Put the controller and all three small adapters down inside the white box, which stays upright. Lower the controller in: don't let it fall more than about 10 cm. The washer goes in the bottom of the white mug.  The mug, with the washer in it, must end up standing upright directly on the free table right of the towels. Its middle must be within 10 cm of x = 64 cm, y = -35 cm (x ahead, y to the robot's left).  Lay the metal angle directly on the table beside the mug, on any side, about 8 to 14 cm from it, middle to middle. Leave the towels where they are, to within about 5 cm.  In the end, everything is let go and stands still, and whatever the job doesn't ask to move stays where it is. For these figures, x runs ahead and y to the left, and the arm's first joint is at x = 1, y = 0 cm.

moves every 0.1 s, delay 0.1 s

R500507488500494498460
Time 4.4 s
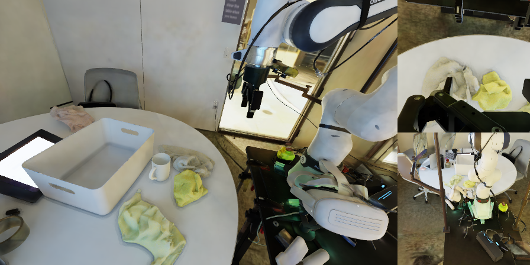C532 R553559385509600503499503400087e661460365

R501513476500488496460
R502520464499483494460
R503524458499480493465
R503526456498479493474
R503526456498479493484
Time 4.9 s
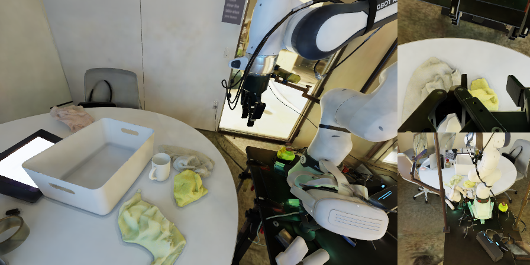C532 R553565374515599506518503402044e657458366

R503526456497479494494
R503526456497479494500
R504526456496478495500
R505525456496478495500
R506525457496478495500
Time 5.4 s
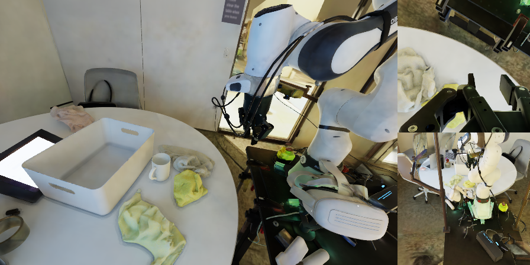C532 R555573358521597509544499410037e648456368

R506525457496479495500
R507525457496479495500
R507524457496478495500
R507523456496478496500
R507523456496478496500
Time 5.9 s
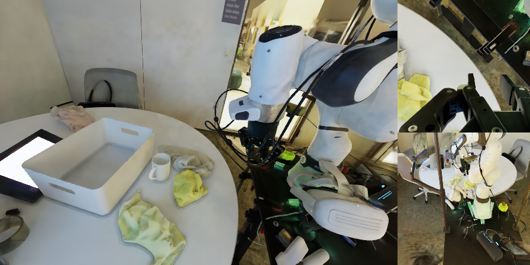C532 R558582343523596513566494425037e640455366

R507522456496478497500
R508521456496478497500
R509521456496478497500
R511521456496478497500
R512521456497478498500
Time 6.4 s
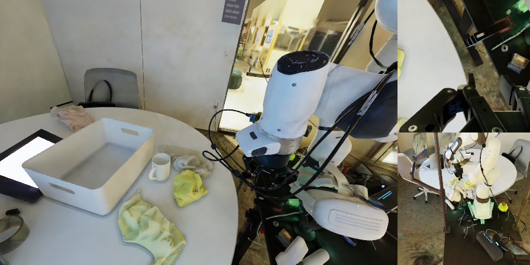C532 R562591328522596517584490447037e632455363

R513521457497477499500
R515521458498477500500
R516521459499476500500
R517520462500475502500
R517520463501474503500
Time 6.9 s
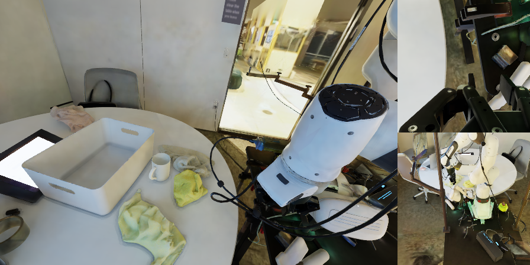C532 R568598312517596520596489473037e625456358

R518519465502475504500
R518518467503475505500
R518517469503477505500
R517516469504479505500
R519517468504480505500
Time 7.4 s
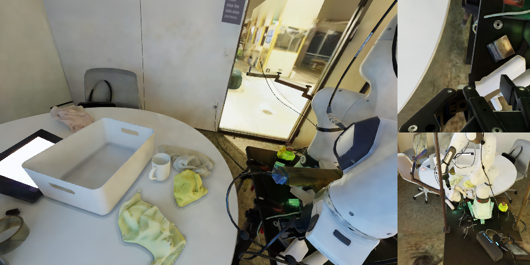C532 R576605301505596527600494504037e621457352

R520519466505479506500
R521522465506478505500
R521524465506479505500
R515519473505485503500
R512518478505488502500
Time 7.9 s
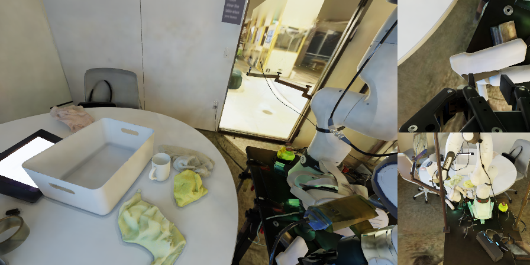C532 R585612289490594532595499532037e614461344

R508516482505490502500
R507514484506490503500
R507512486505491503500
R504508490504494503500
R501507494504496503500
